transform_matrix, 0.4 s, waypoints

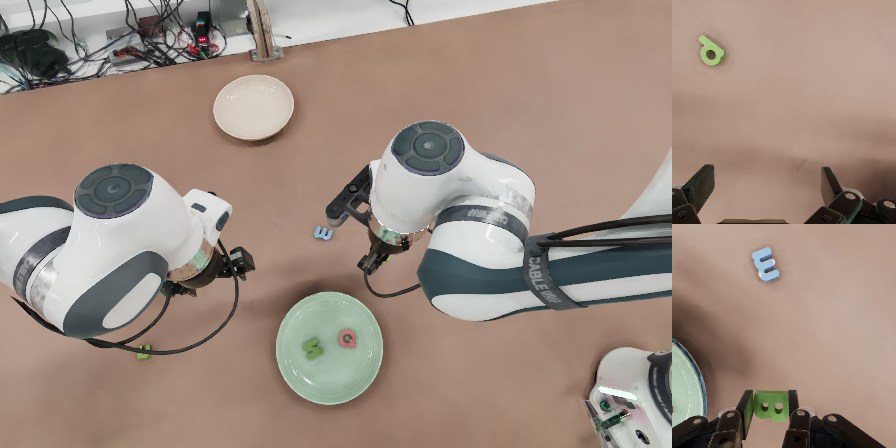R 327 -127 93, 0 2 -100, 61 -79 -2, 30. L 340 177 88, 1 2 -100, 12 -99 -2, 84. Camera 141 1 747, 38 -8 -92, -22 -98 0
right matrix: 0.790 0.613 0.004 0.327 0.612 -0.790 0.025 -0.127 0.018 -0.017 -1.000 0.093; gripper: 0.030
left matrix: 0.993 0.119 0.006 0.340 0.119 -0.993 0.025 0.177 0.009 -0.024 -1.000 0.088; gripper: 0.084

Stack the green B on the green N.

right matrix: 0.804 0.595 -0.002 0.242 0.595 -0.804 0.000 -0.019 -0.001 -0.001 -1.000 0.094; gripper: 0.000
left matrix: 0.651 0.759 -0.002 0.408 0.759 -0.651 0.000 0.237 -0.002 -0.001 -1.000 0.082
